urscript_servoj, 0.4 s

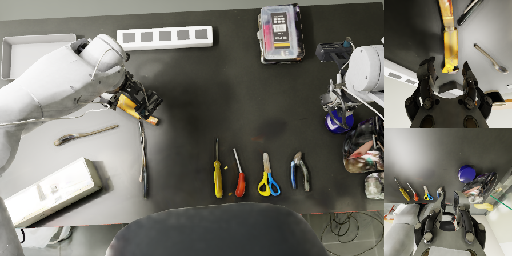R joints 58 -52 -77 -100 51 17 49, 398 -341 165, 0 -1 -100, 4 -100 1, 20. L joints -16 -72 46 -68 68 -52 5, 484 183 49, 0 0 -100, -76 65 0, 61. Camera 199 5 969, 20 -1 -98, -6 -100 0
servoj([1.0141, -0.9113, -1.3504, -1.7526, 0.8933, 0.2957, 0.8552]) # right
rq_move(212) # right
servoj([-0.2824, -1.2543, 0.8087, -1.1935, 1.1897, -0.9034, 0.0921]) # left
rq_move(126) # left

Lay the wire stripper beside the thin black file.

servoj([1.0112, -0.8865, -1.3453, -1.7371, 0.8743, 0.2909, 0.8692]) # right
rq_move(210) # right
servoj([-0.3138, -1.2926, 0.8851, -1.1884, 1.1434, -0.8667, 0.1231]) # left
rq_move(127) # left
